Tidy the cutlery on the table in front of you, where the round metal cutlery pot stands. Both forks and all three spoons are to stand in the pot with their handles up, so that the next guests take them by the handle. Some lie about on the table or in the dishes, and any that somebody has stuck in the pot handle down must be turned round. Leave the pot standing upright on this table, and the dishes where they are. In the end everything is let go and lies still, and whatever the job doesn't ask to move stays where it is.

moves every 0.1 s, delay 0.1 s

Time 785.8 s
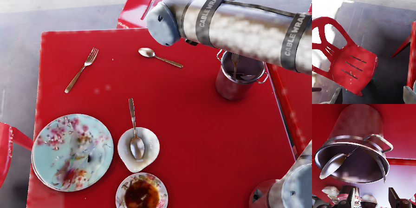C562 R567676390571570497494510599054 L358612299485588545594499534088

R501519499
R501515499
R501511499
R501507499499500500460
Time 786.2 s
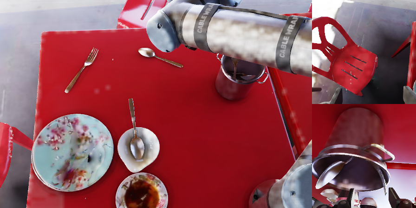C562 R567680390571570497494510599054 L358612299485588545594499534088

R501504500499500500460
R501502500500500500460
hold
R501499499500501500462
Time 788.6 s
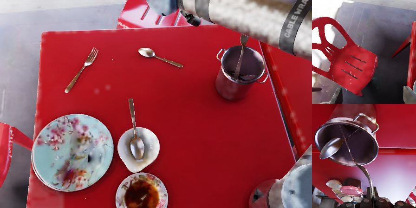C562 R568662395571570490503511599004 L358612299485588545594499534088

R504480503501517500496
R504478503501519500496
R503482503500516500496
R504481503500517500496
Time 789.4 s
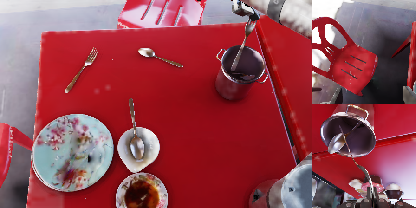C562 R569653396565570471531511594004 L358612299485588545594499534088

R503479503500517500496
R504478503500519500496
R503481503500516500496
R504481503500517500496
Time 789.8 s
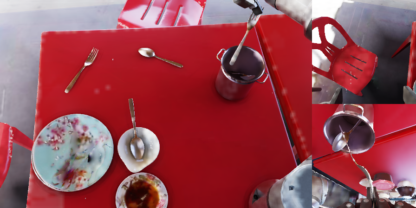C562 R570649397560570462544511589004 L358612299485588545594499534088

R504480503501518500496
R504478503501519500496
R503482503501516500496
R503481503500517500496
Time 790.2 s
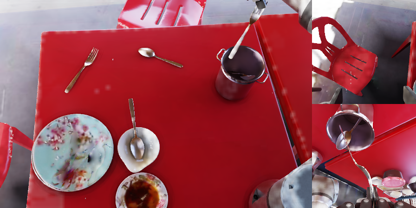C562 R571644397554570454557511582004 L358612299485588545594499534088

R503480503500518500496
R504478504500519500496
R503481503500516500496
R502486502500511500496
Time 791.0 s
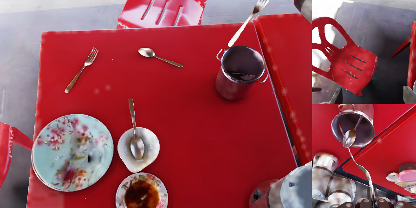C562 R572638399543570443572511568004 L358612299485588545594499534088

hold
hold
hold
hold
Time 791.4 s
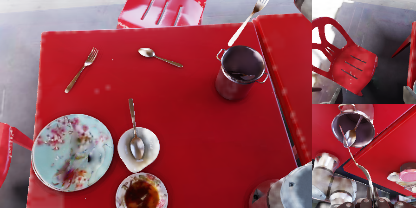C562 R572638399543570443573511568004 L358612299485588545594499534088

hold
R497503501500499501496
R488512503499498505496
R474526506499496510496
R456543509497493517496
R438559511497490524496
R420573513496487531496
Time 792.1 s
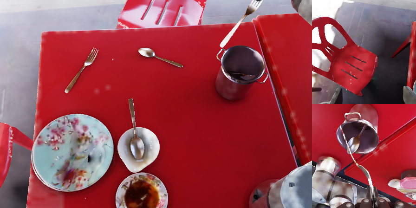C562 R565644400538573444569518570004 L358612299485588545594499534088

R406585512496484537496
R423568509497486530496
R415573507498484534496
R408576504498481537496
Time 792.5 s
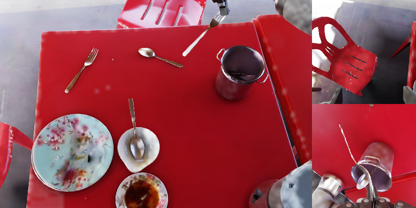C562 R545662403523580445552537577004 L358612299485588545594499534088

R395582501499477543496
R415566500500481535496
R410566496501479538496
R409564491502477540496
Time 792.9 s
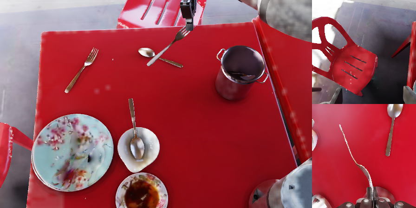C562 R523680404506585447525550583004 L358612299485588545594499534088

R403565486503475543496
R402562481504473545496
R407556477505473544496
R417548475505474541496
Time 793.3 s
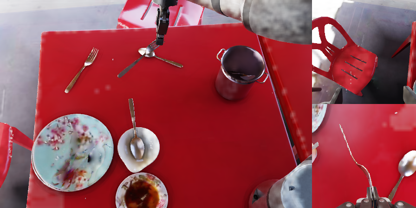C562 R500695401486585449489550586004 L358612299485588545594499534088

R430538475505477537496
R444529477505481530496
R460520482504486522496
R475513488503491514496
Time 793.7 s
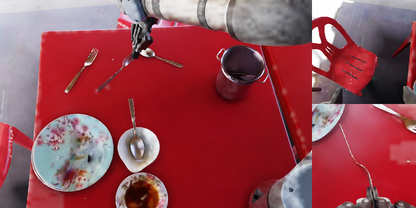C562 R484704396471581449461539583004 L358612299485588545594499534088

R486508492501495508496
R493504495500497504496
R496502497
R498502498
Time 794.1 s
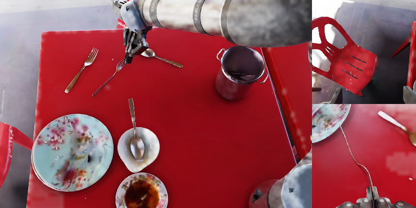C562 R481705395468579448455535582004 L358612299485588545594499534088

R499501499
hold
hold
hold
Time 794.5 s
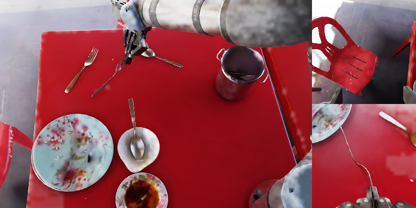C562 R480706394468579448454535581004 L358612299485588545594499534088

hold
R500506500
R500511500
R500515500
R500517500
R501515499500500500540
R501512499500500500540
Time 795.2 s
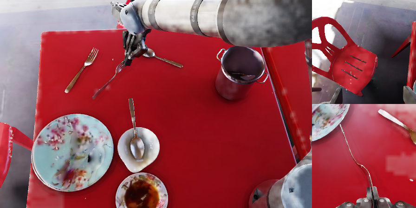C562 R480709394468579448454535582004 L358612299485588545594499534088

R501508499500500500540
R501505499500500500540
R500497500500500500527
R500490500500500500511
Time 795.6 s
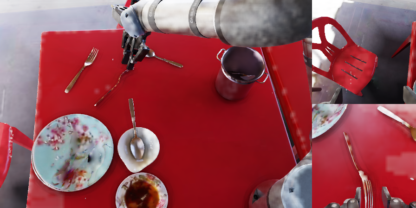C562 R480711394468579448454535582045 L358612299485588545594499534088

R500484500
R500478500501500500510
R500474501501500500508
R500473501501501500508
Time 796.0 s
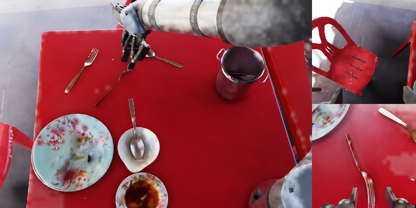C562 R480708394468579448454535581046 L358612299485588545594499534088

R500479501501501500508
R500485501
R500490501
R500494501
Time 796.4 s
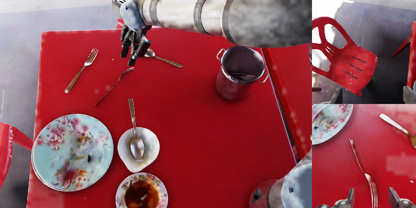C562 R480703394467579448454535582054 L358612299485588545594499534088

R500496501
R500497500
hold
hold
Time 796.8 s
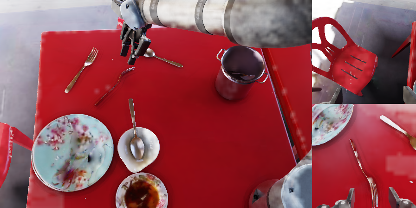C562 R480702394467579449455534582054 L358612299485588545594499534088

hold
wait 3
R503501498500500499500
R511499493500500494500
R523495486501501487500
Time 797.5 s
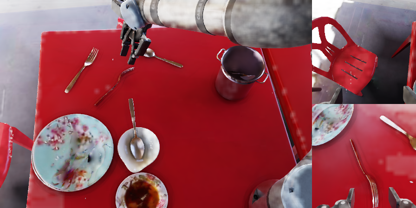C562 R481702394468580449455535582054 L358612299485588545594499534088

R539490476502503478500
R557485468504504470500
R576480461507505462500
R594473457511506457500
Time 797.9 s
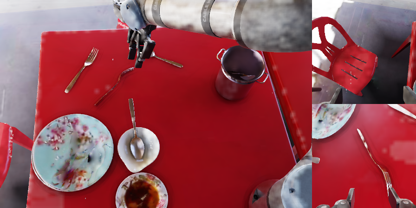C562 R491700388483585451464541584054 L358612299485588545594499534088

R610467457515506452500
R622460459520506450500
R597467470517504461500
R602462475520503462500
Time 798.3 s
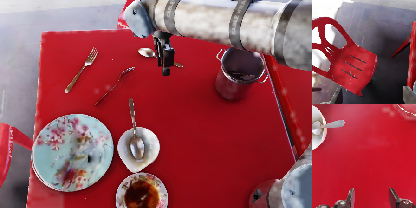C562 R517692377516591462485540590054 L358612299485588545594499534088

R605458480524502463500
R613452484528501462500
R616447488531500462500
R611446494533499465500
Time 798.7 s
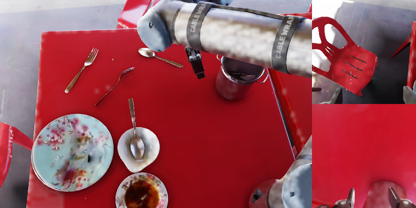C562 R542682372544588479497525597054 L358612299485588545594499534088

R600448499532497469500
R584454503530496474500
R567461505525496480500
R547471505519496486500
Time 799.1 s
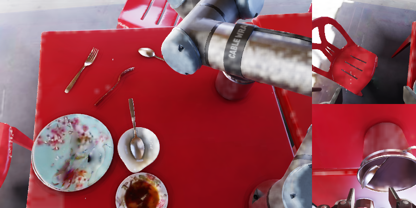C562 R565670372565576502498500600054 L358612299485588545594499534088

R530481504512497491500
R517489503507498495500
R509494501503499498500
R504497501
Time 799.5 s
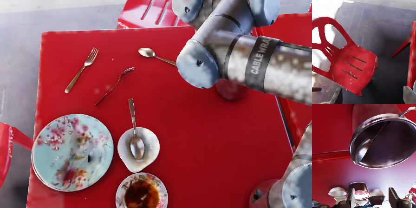C562 R572666373570571510495490599054 L358612299485588545594499534088

R502499500
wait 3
R500506500
R500512500
R500518500
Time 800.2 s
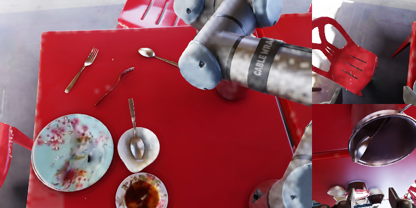C562 R573666373570571511495490599054 L358612299485588545594499534088

R500522500
R500519500
R500520500
R500521500
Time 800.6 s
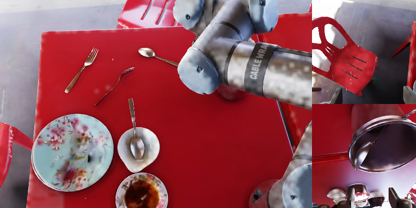C562 R573671373570571511495490599054 L358612299485588545594499534088

R499523500
R499524500
R499520500
R500519500
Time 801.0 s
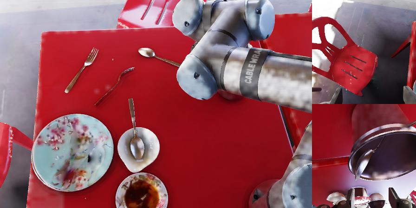C562 R573676373570571511495490599054 L358612299485588545594499534088

R500518500
R500514500
R500510500
R499506500500500500460
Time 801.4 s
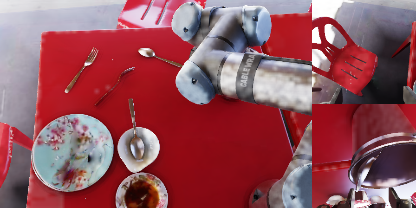C562 R573680373570571511495490599054 L358612299485588545594499534088

R499503500500500500460
R499502500500500500460
hold
R500499500500500500463
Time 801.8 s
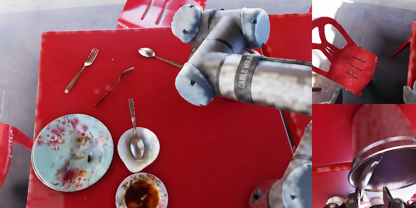C562 R573681373570571511495490599022 L358612299485588545594499534088

R500497500500500500478
R500495499500500500486
R500493499500500500487
R499487498501500500492
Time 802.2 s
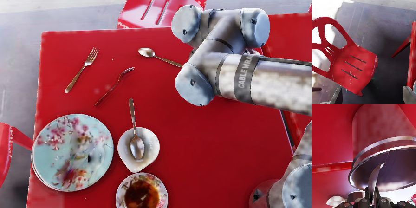C562 R573680372570570511495490599009 L358612299485588545594499534088

R499483498501500500492
R499479498501500500492
R500476497
R500475497
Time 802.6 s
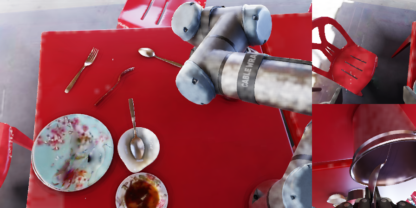C562 R573677372570570511495490599009 L358612299485588545594499534088

R500474497
R500474497
R499474498
R499474498
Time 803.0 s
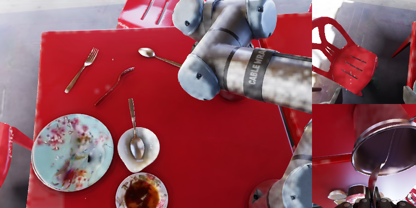C562 R573671371570570511495489599009 L358612299485588545594499534088

R499474498
R500474497
R500474497
R500473497
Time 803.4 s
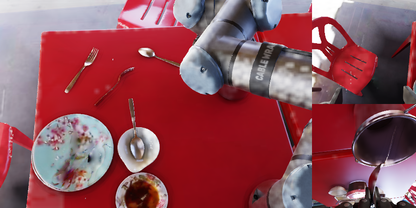C562 R573665371570570511495489599009 L358612299485588545594499534088

R500473497
R500473497
R500473497
R500474497
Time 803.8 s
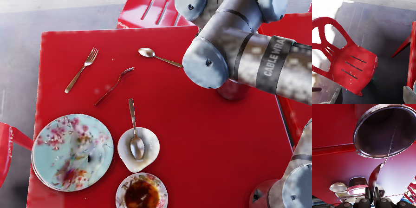C562 R573659370570570511495489599009 L358612299485588545594499534088

R500476497
R500477497
R500476497
R500475497
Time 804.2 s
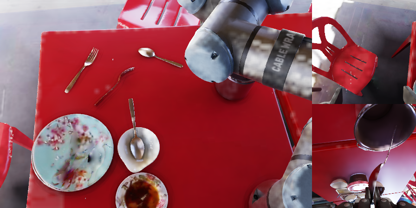C562 R573654369570570511495489599009 L358612299485588545594499534088

R500474497
R500474497
R500474497
R500474497
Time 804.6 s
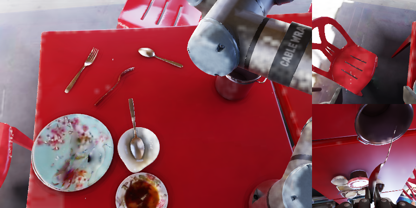C562 R573648369570570511495489599009 L358612299485588545594499534088

R500476497
R500476497
R500476497
R500475497
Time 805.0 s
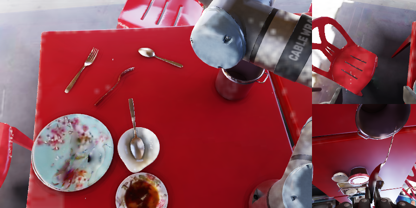C562 R573642368570570511495489599009 L358612299485588545594499534088

R500475497
R500474497
R500474497
R500474497
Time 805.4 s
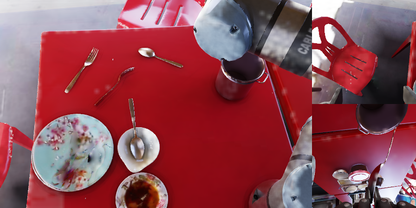C562 R573637367570570511495489599009 L358612299485588545594499534088

R501476497
R501482498
R501488498
R500493499
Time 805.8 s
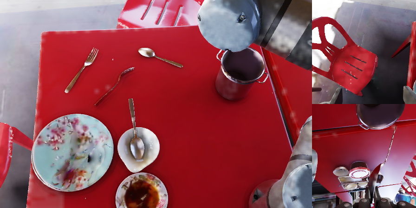C562 R573632367570570511495489599009 L358612299485588545594499534088

R500496499
R500497500
R500498500
hold
hold
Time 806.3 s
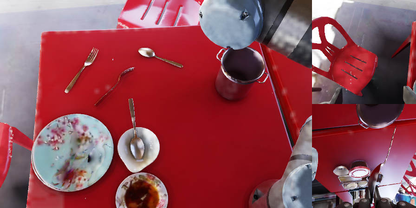C562 R573631367570570511495489599009 L358612299485588545594499534088

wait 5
R497502502501502500492
R494504505504504501492
R490507508507508502492
R486510512510511502492
R482513516513515503492
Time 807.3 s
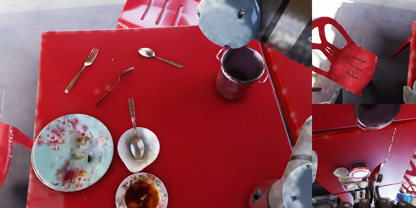C562 R571632368570571511499485599009 L358612299485588545594499534088

R478516520516518504492
R474519524519521505492
R471523527521524505492
R469526530523527505492
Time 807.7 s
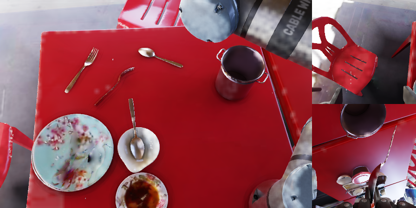C562 R566635373569571510514472595009 L358612299485588545594499534088

R467530533525529506492
R466534536527531506492
R465538538529533506492
R464541540530535506492
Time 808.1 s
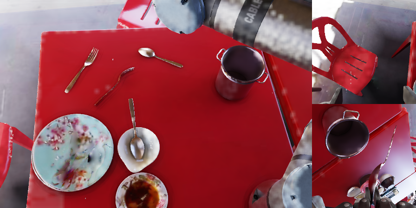C562 R558643381568573509538455581009 L358612299485588545594499534088

R465545542531536507492
R465548543532537507492
R467551544532538507492
R468554545533539507492
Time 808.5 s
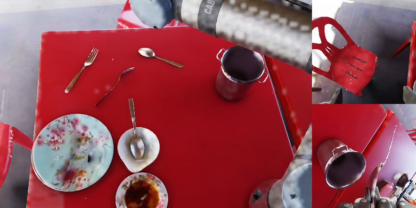C562 R549653391567574508561440552009 L358612299485588545594499534088

R470556545532540506492
R472558545532540506492
R475559544532540506492
R477561542531539506492
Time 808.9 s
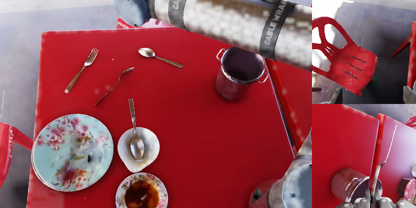C562 R542666401565576507575435512009 L358612299485588545594499534088

R480561541530538506492
R482561539529537505492
R485560537528536505492
R487558535527535504492
